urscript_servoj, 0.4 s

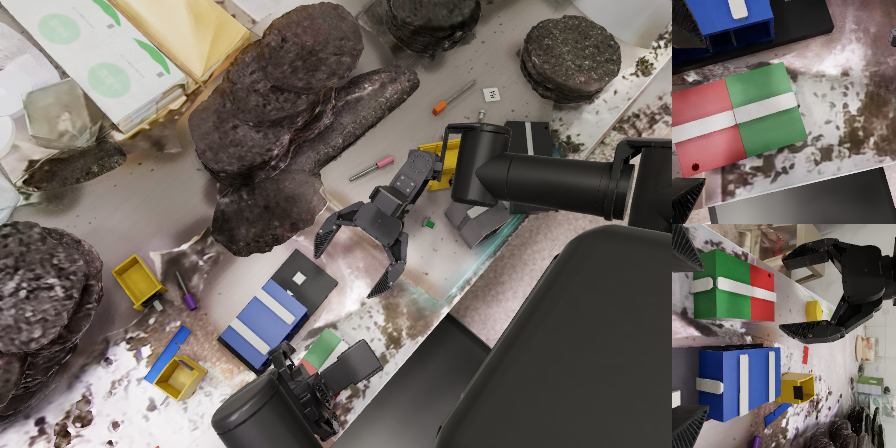R joints -4 -34 31 -79 -6 -18 65, 299 -53 103, -10 89 -44, 99 11 0, 107. L joints -55 43 -105 -135 21 76 -11, 218 91 76, 9 -17 -98, -97 20 -12, 108. Camera 178 68 946, 22 -23 -95, -72 -69 0
servoj([-0.0715, -0.5942, 0.5458, -1.3828, -0.1125, -0.3179, 1.1287]) # right
rq_move(2) # right
servoj([-0.9674, 0.7509, -1.8409, -2.3513, 0.3721, 1.3222, -0.1866]) # left
rq_move(0) # left

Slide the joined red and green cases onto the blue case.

rq_move(0) # right
servoj([-0.7903, 0.6060, -1.5997, -2.2452, 0.4959, 1.5544, -0.1304]) # left
rq_move(1) # left
